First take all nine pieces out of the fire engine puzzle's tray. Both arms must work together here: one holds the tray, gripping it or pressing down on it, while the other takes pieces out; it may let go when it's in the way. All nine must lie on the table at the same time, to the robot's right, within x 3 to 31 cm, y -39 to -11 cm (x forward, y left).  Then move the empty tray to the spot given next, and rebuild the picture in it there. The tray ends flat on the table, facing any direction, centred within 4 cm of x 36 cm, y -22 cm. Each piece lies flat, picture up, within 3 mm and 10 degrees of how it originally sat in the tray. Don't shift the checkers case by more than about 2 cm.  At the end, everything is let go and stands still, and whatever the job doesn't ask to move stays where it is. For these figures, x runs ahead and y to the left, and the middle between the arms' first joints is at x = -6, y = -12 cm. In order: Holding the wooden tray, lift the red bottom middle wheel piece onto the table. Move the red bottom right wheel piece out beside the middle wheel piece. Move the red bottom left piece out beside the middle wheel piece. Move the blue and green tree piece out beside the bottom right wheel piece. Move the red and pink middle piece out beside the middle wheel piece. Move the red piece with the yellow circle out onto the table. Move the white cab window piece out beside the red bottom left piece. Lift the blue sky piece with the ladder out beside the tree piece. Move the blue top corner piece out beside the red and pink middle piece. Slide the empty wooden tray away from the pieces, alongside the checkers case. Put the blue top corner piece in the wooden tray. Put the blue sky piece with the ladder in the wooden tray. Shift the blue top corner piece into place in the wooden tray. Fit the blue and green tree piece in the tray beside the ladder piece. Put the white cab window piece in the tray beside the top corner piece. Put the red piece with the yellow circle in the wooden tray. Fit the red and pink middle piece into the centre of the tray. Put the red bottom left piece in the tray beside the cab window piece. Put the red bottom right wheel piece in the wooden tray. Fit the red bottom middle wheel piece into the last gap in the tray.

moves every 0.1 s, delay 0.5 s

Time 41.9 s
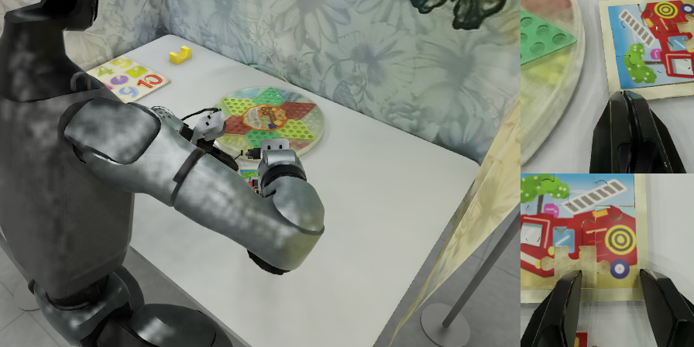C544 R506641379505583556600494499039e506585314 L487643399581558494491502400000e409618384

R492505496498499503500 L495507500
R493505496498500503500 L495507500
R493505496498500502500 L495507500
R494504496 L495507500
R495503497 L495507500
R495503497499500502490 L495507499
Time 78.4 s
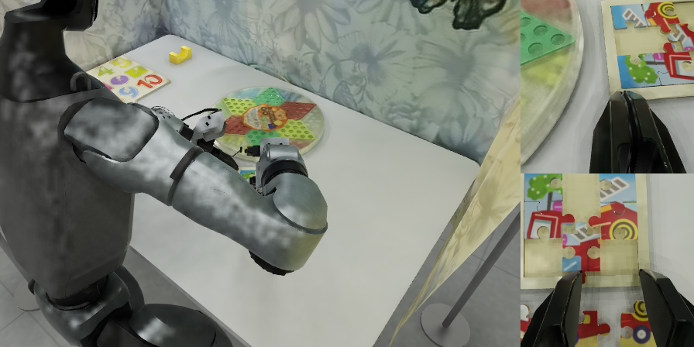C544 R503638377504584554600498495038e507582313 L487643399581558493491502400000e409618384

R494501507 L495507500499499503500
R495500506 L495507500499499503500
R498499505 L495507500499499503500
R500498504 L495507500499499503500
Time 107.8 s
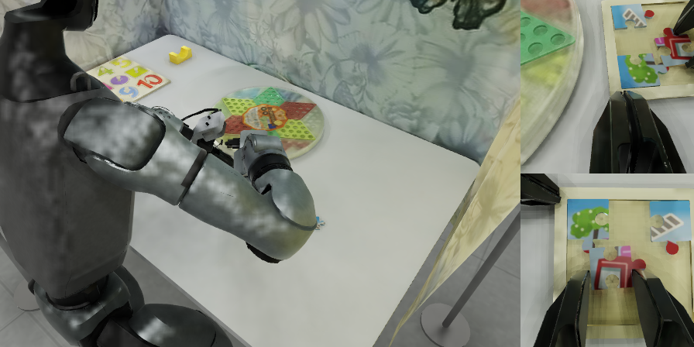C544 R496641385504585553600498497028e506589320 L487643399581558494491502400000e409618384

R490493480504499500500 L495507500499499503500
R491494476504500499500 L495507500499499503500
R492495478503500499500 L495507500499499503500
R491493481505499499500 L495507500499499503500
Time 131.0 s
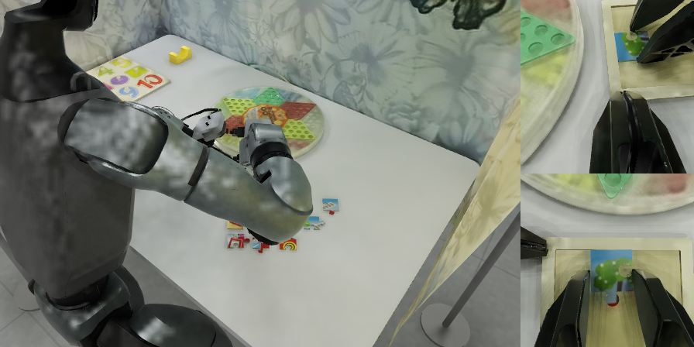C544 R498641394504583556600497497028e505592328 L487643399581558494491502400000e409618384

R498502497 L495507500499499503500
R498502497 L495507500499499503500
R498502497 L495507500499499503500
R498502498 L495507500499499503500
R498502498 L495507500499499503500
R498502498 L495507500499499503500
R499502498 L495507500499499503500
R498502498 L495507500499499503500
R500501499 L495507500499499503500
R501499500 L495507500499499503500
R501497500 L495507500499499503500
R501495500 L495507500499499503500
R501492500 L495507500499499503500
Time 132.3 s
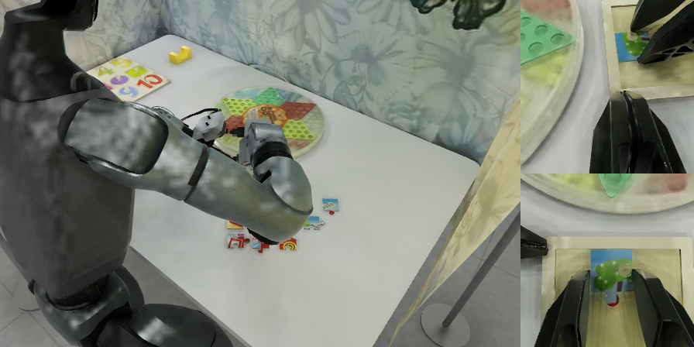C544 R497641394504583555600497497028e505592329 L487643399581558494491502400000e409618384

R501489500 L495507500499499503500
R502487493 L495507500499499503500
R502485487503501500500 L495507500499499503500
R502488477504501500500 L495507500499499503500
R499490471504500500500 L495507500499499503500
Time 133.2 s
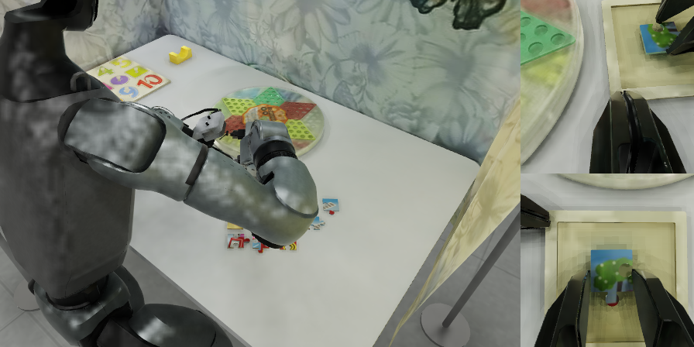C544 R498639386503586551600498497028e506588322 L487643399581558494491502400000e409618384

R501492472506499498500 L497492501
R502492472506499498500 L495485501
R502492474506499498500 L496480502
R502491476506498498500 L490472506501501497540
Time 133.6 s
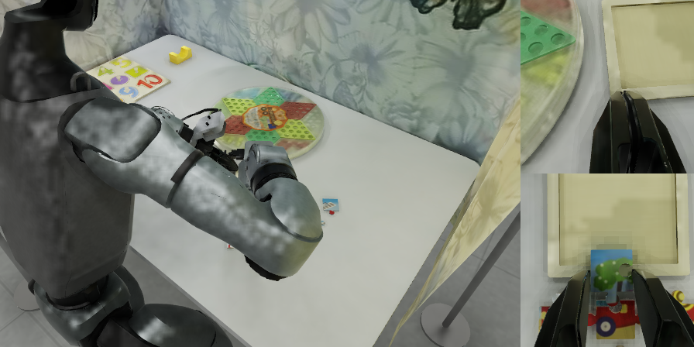C544 R497639371503586550600499496028e505582309 L487643399580559494491501400000e409618384

R501492474506498498500 L481469511501501497540
R501493472506498498500 L475466513501501497540
R502498480506498499500 L473470514500497497540
R501503487505498499500 L471475518500494497537
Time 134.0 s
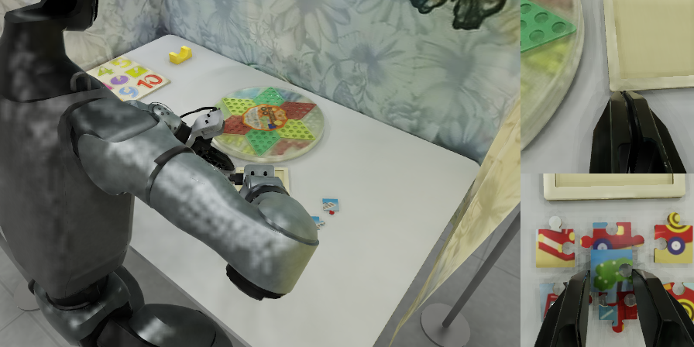C544 R498639356504586550600499494028e502571301 L485641399577563494492499400000e408617386

R500506491 L477480516500494496521
R498507492 L477480518501493496507
R498506495 L474480519502492497500
R497505497 L476482518502493498500
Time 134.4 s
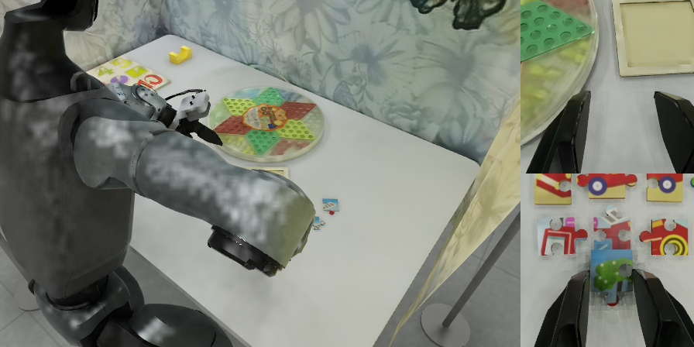C544 R498638345505585553600498495028e500561299 L476633404577563495493500400060e403616388

R498504497 L476481519502493498500
R498504497 L473481520502492497500
R498503497 L475483518502493498500
R498502498499499500514 L475482519502493498500
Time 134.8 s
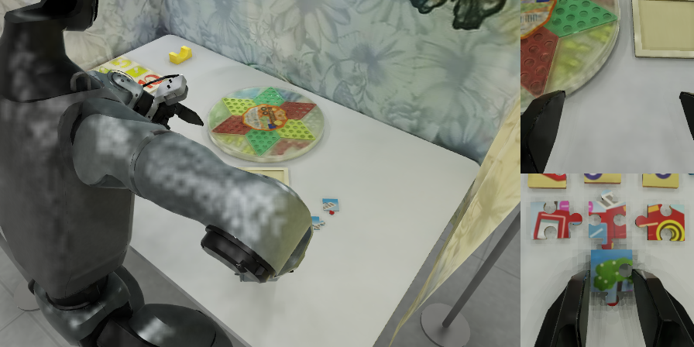C544 R499640343505583555600497495028e499562297 L464628410578563503504499400081e397615388

R497501498499499500511 L472481520502493498500
R497501498500500501505 L475484518502493498500
R497497499 L474483519502493498500
R497493499 L471482520502492499500
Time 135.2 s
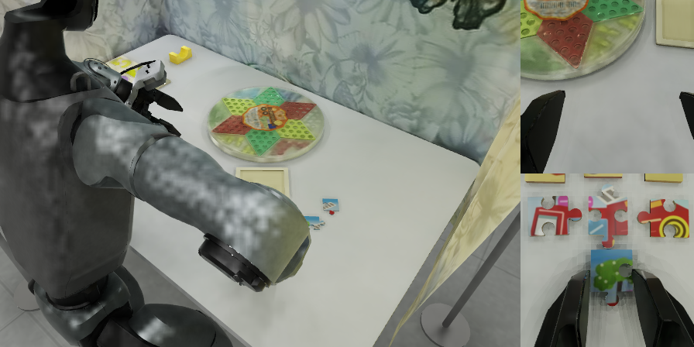C544 R499641343505583555600497495028e499563297 L456624416578562509513499401081e392613388

R497493498 L474484519502493499500
R500489509501500501488 L485490512502496499500
R504486517501500500488 L494494506
R508490527500500500494 L498496502
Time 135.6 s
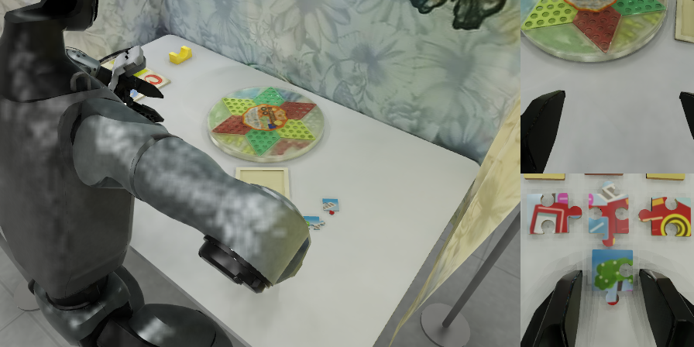C544 R499641343505584555600497496039e499563297 L447619421577561516521499402081e388611387

R509496533 L499497502
R508500530 L500497502
R508502527497500502500 L500497502
R510503529497500501500 L500497501
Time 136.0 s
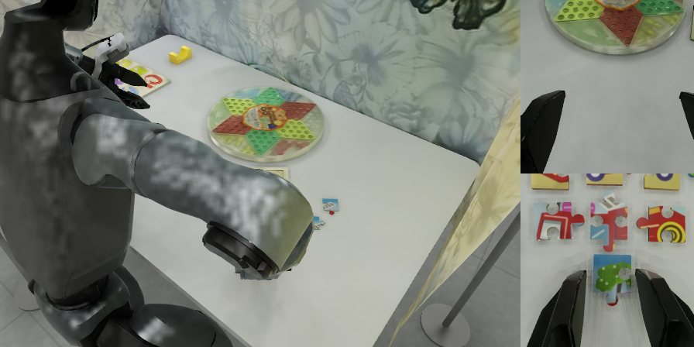C544 R499638345505583555600496497028e500562298 L441616426576561521528499404081e386610388

R511503526 L500497501
R510505523496500501500 L500497501
R512505527497500501500 L500497502
R511504527 L500497502e494496501
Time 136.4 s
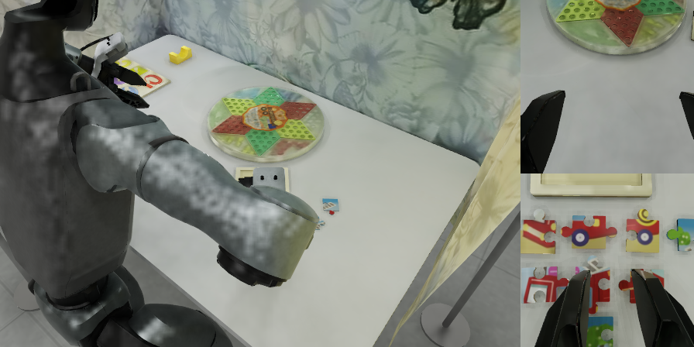C544 R503636358504582556600497497027e502568300 L440616426576561521528499404081e385610388

R512504522 L500497501e494496501
R512502520 L500498501
R512501520 L500498501
R511501516 L499498502
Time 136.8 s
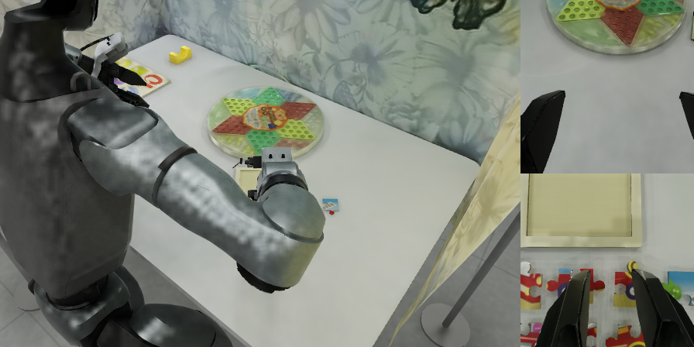C544 R506636371503583556600498498027e505578306 L440616426576561521528499404081e385609388

R510500514 L499498502
R508498511 L500498502
R508499509 L500498502
R507500509 L500499502
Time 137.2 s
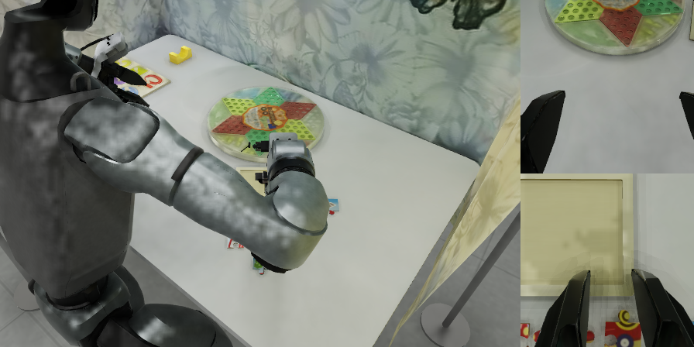C544 R508637380501584554600500497027e507583314 L441615425577561521527499404081e384609388

R507500510502500498500 L500498502
R507500509502500498500 L500498502
R507500509502500497500 L500498501
R507499510502500497500 L500498501e494496501
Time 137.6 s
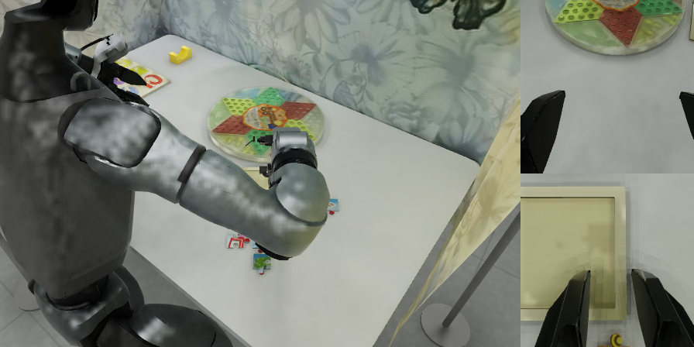C544 R510638383502585553600500497027e507585319 L440615425577561521527499404081e384609388

R506498509503500498500 L500499501e494495501
R506497507503500498500 L500498501
R505495506503499498500 L500498502
R504496505 L499498502
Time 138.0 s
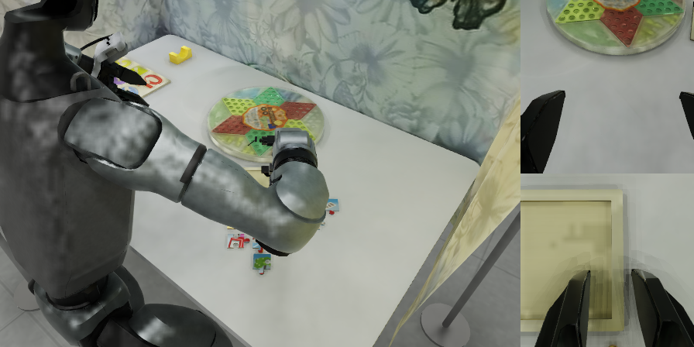C544 R510640385502585552600500497027e507586321 L440615426576561521527499404081e384608388

R504495505502500498500 L499498503
R505495506502500498500 L499498502
R504495506503500498500 L499498502
R504495506503500498500 L500498502
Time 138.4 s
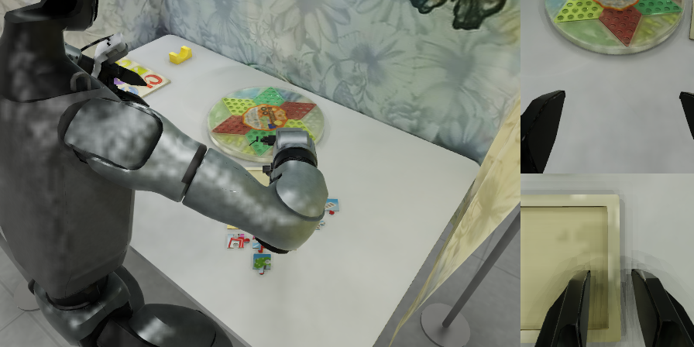C544 R511641386502585553600500497027e507587322 L441616425577561521527499404081e383608388

R504495505503500498500 L500498502
R504495504 L500498502
R504495504502500498500 L500498502
R504495504502500498500 L500498502
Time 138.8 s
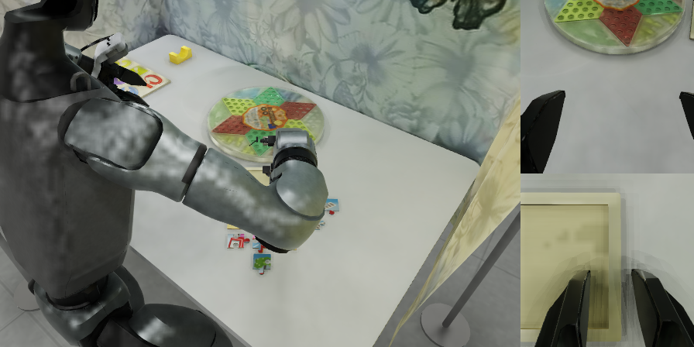C544 R511641386502585552600500497027e507587322 L440616425576561521527499404081e383608388

R504495504502500498500 L500498502
R504495505503500498500 L500498501
R503495505503500498500
R503495505503500498500
R503496504
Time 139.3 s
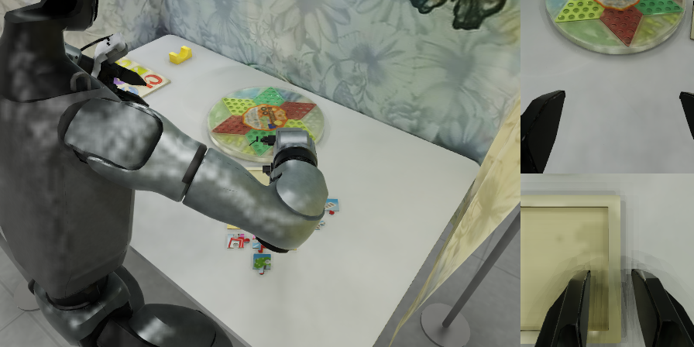C544 R511641386502585552600500497027e507587322 L440616426576561521527500404081e383607388

R504496503
R503496503
R503496503
R503496503
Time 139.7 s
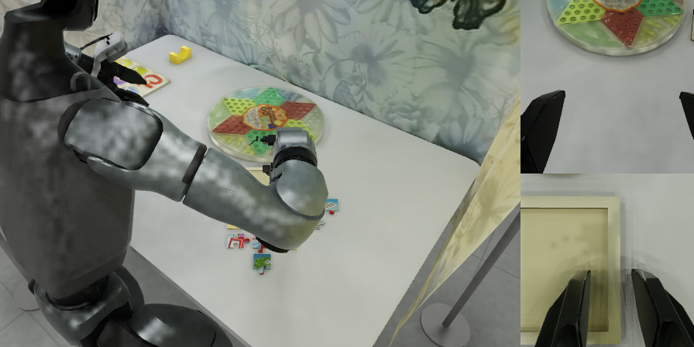C544 R511640386502585553600499497027e507587322 L440615426577561521527500404081e383607388

R504496503
R504497503
R503497502
R503497502
R503498502
R503498501
R503501501
R503504501
R503504501
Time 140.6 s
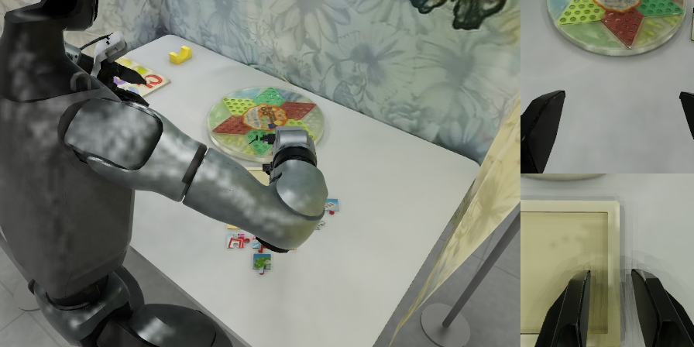C544 R511640387502584554600499497027e507587322 L440615426577561522527500404081e383607388

R501505499
R500505498
R500504498
R500502499
R500502499499500500473
R500502499499500500473
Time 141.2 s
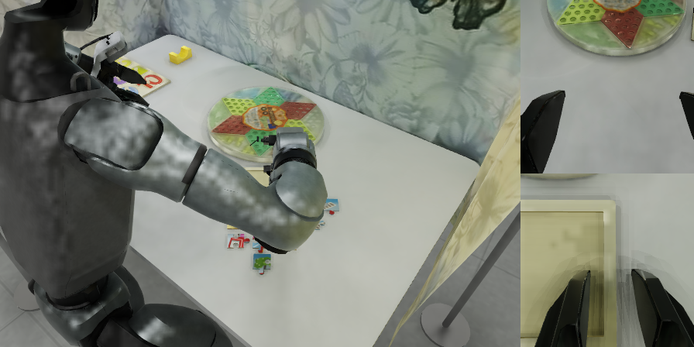C544 R512641387503584554600498497027e507587322 L440615426577561522527500404081e383607388

R502503498499500500488
R502502498499500499493
R502502498499500499493
R502502498499500499493
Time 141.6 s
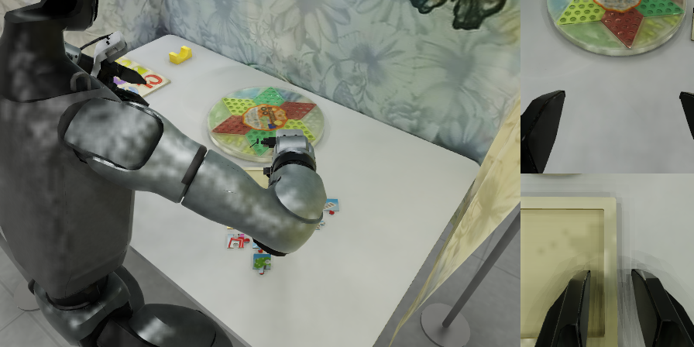C544 R511641387503583555600499497013e507588321 L440615426577561522527500404081e383607388

R502502498
R502502498
R502502498
R502502498
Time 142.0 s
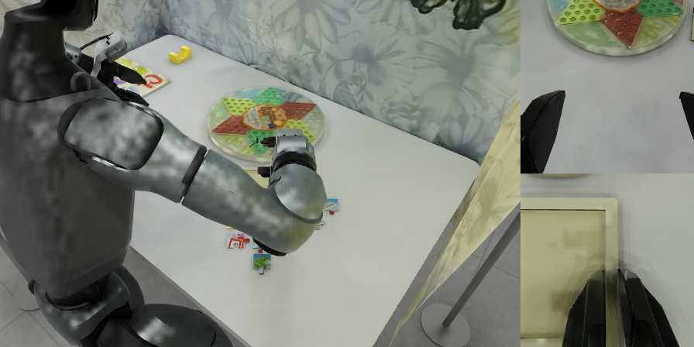C544 R511641387502583555600499497008e507588322 L440615426577561522527500404081e383607388

R502502498
R501502498
R501502498
R501502498
R501502498
R501502498
R501500499
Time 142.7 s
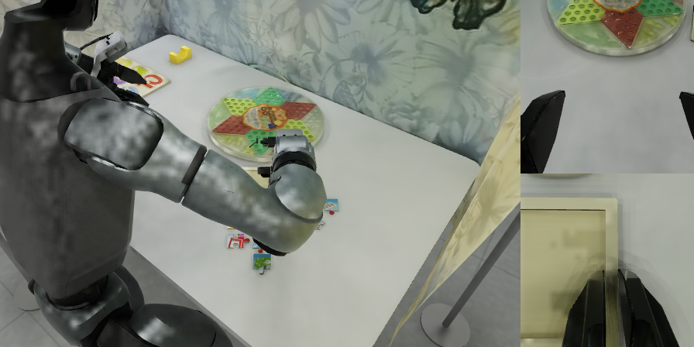C544 R511641387502583555600499498008e507587322 L440615426577561522527500404081e383607388

R501499500
R501496499
R501493498
R501490496500502500493
R502487497501503501493
R508489498502507501493
R516492498502510501493
R523495493502515501493
R529496488502519501493
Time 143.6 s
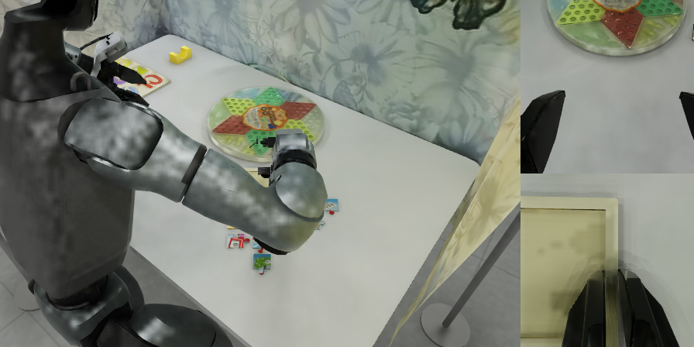C544 R512641385504585553600497497008e507587321 L440615426577561522527500404081e383607388

R532496489502521501493
R533494494503522500493
R533494498502522500493
R530496501502522501493
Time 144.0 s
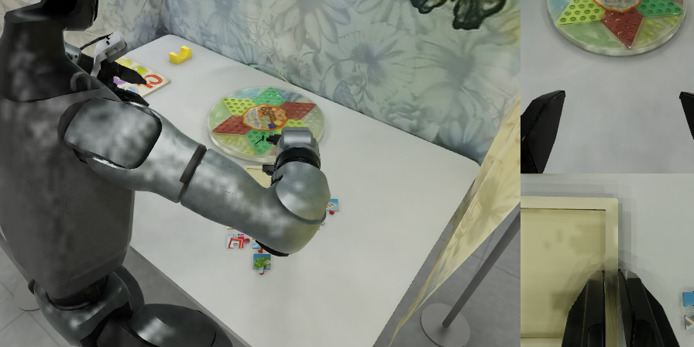C544 R516639383510585552599497487008e507586319 L440615426577561522527500404081e383607388

R527497506502522501493
R526496511502522501493
R523496515502521501493
R519497515502520501493
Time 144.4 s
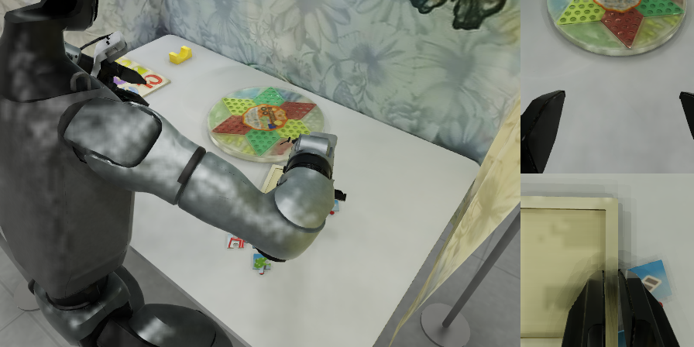C544 R527638379523584548592496462008e507586319 L440615426577561522527500404081e383607388

R513497512502515501493
R509498512502512500493
R507498512502510500493
R505498513502509500493
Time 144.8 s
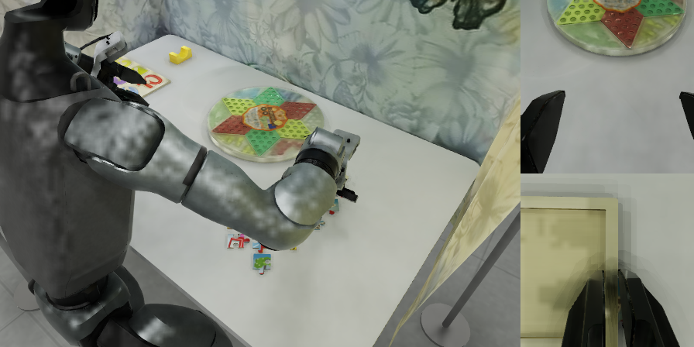C544 R536638383535584541580496440008e507589324 L440615426577561522527500404081e383607388

R505497511502507500493
R503498510502505500493
R501500510503504500493
R500501511503503500493
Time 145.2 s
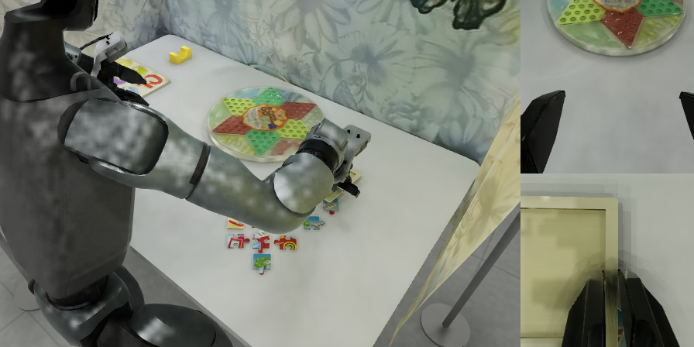C544 R539640386541585534569496428008e506590331 L440615426577561522527500404081e383607388

R501500510502503500493
R502498507
R501498505
R500498504
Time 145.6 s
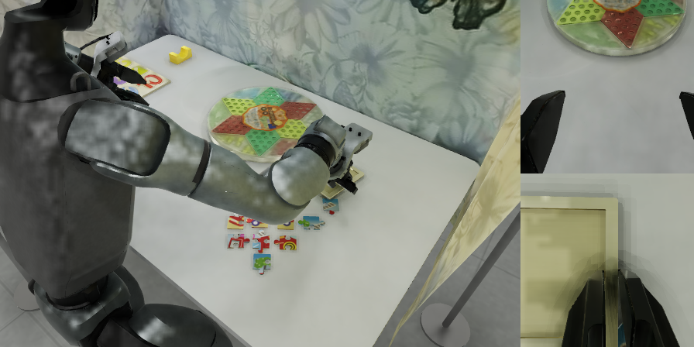C544 R540641388543585531564496423008e505591335 L440615426577561522527500404081e383607388

R499498504
R499498504
R499498504
R500497504
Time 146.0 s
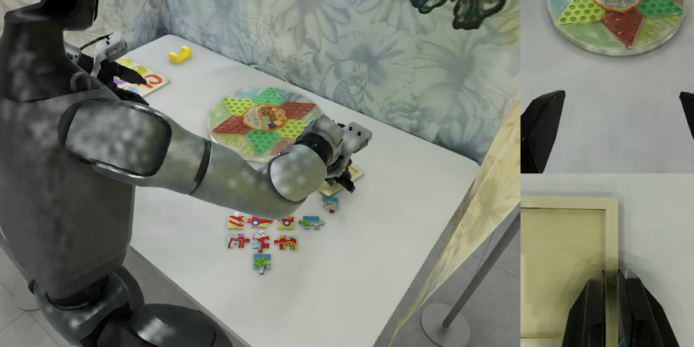C544 R541641390543585531562497421008e505592337 L440615426577561522527500404081e383607388

R499498504
R499498504
R500497504
R500498504
R500498504
R500498503
R500498503
R499498503
R499498503
R499498503
R499498503
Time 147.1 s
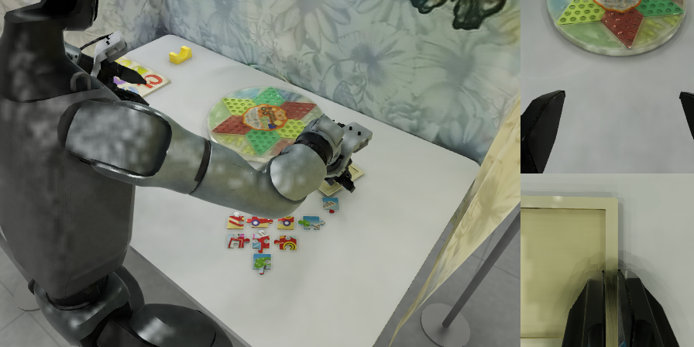C544 R541641390544585531561497421008e505592337 L440615426577561522527500404081e383607388

R499498503
R500498502
R500498502
R500499502
R500498502
R500498502
R500498502
R498500505
R496501508
R495501509
R495501508
R495501507
R495501507
R494501507
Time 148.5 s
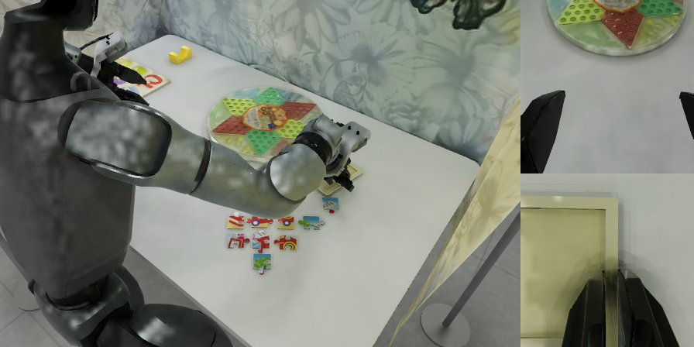C544 R540641391544584531562497421008e504592337 L440615426577561522527500404081e383607388

R494501507
R493501507
R493501508
R493501506
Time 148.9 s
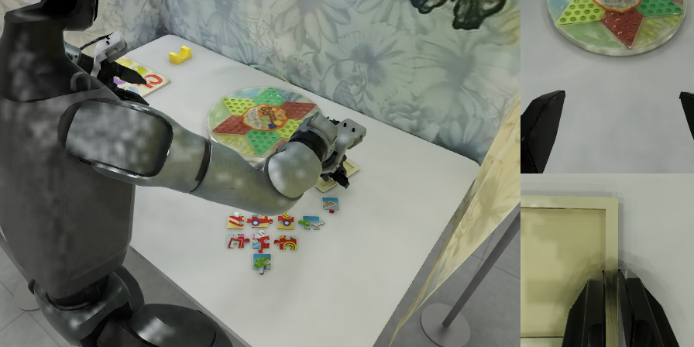C544 R538641394544584531561497421008e504592339 L440615426577561522527500404081e383607388

R495501505
R495501504
R495501504
R496501504
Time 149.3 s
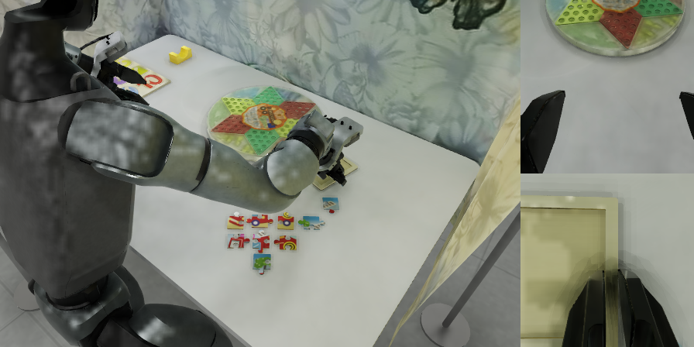C544 R537641395545584530561496421008e503593340 L440615426577561522527500404081e383607388

R496501503
R496501503
R495501504
R496501503
R496501503
R496501503
R496501503
R495501503
R496501503
R495500504
R495500506
R494499507
R495500507
R497500504
R498500503
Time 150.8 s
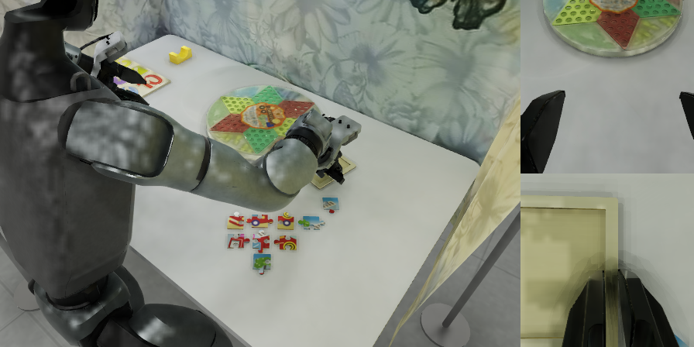C544 R537641396545584531561496421008e503593341 L440615426577561522527500404081e383607388

R499500502
hold
R499500501
R498500501
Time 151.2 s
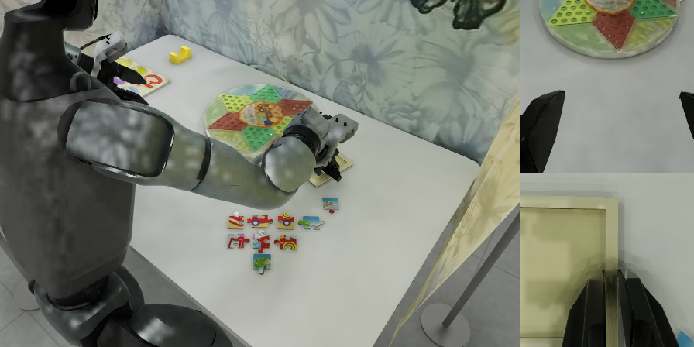C544 R536641397544584531561496421008e503593342 L440615426577561522527500404081e383607388

R498500502
R499500501
hold
hold
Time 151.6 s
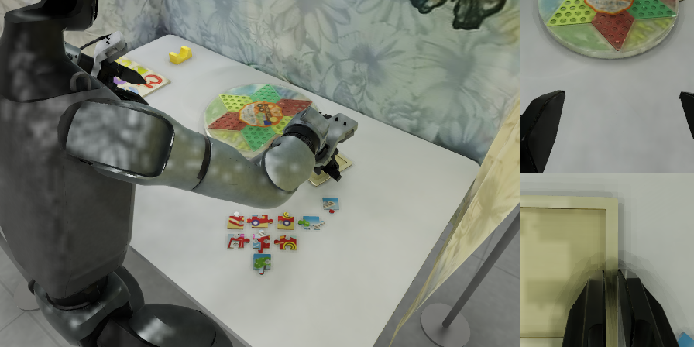C544 R535641398544584531561496421008e502593342 L440615426577561522527500404081e383607388

R498500501
R499500501
hold
R499500502
R498500502
R498500502
R498500502
R499500502
R499500502
R498500501
R498500501
R498500502
R499500501
hold
R500500500500499500517
R500500499500499500517
R500499499500499500512
R502498497
R504494497
R505490497
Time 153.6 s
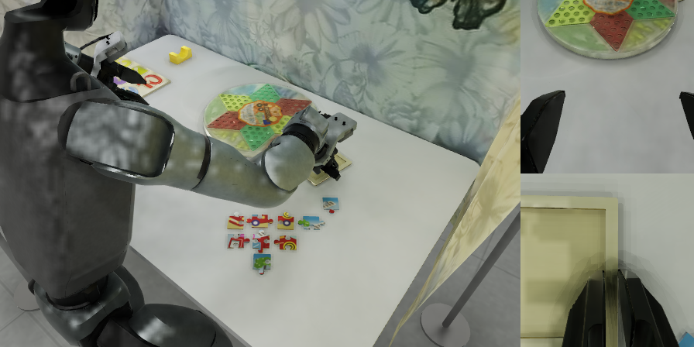C544 R535641398544584531562497421012e502593343 L440615426577561522527500404081e383607388

R499486490500502500520
R494481485501502500520
R486485477502495500510
R481490473502488500500
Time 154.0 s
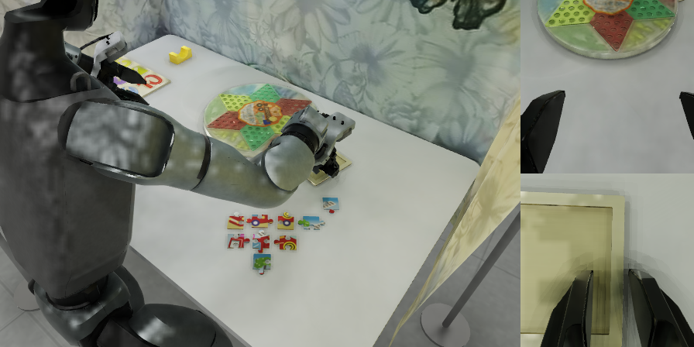C544 R534641398543584532564497423023e503593342 L440615426577561522527500404081e383607388

R482492475502486499500
R480492477503485499500
R479494474503484500500
R482495476502486500500
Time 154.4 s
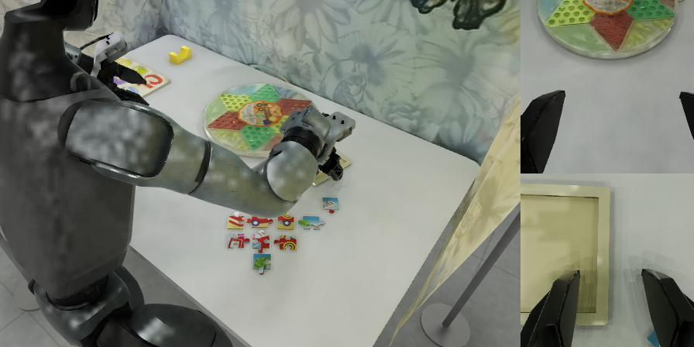C544 R532638392543585531564496423043e503594335 L440615426577561522527500404081e383607388

R482494477503486499500
R483495473502485498500
R487494474502487498500
R486493477503486498500
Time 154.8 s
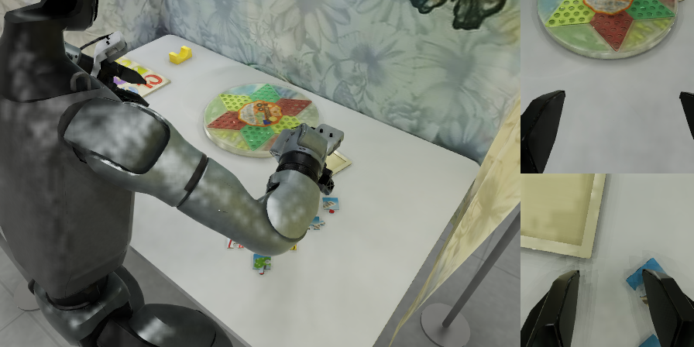C544 R525638380536585539577496437043e503593321 L440615426577561522527500404081e383607388

R485495474503485498500
R487495476503486497500
R487493478503486496500
R486494475503485496500
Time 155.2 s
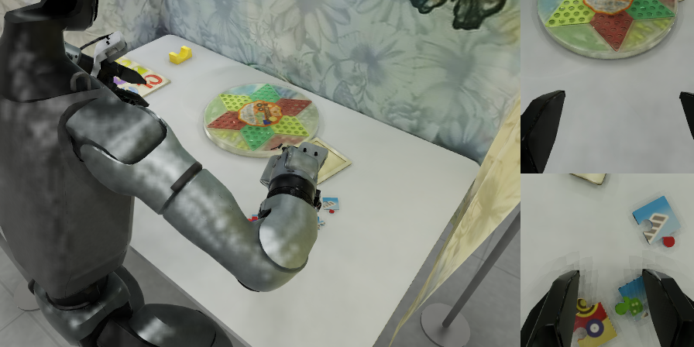C544 R517638370526586545588498452043e501588308 L440615426577561522527500404081e383607388

R488495476503485496500
R490494482504486496500
R492494485503487497500
R492496485502489497500
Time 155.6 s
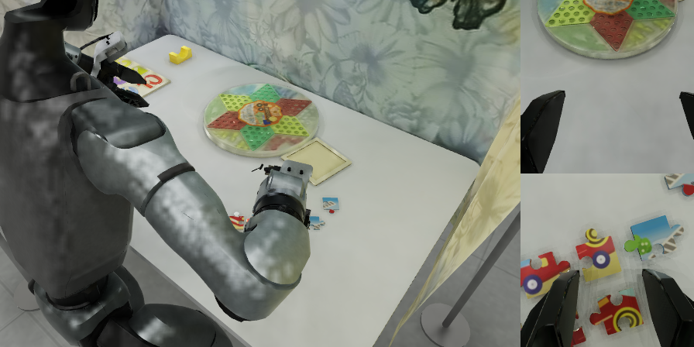C544 R510639359517585549595500467043e498580297 L440615426577561522527500404081e383607388

R495496487502491497500
R496497489501492497500
R499498493500495497500
R500502493500498498500
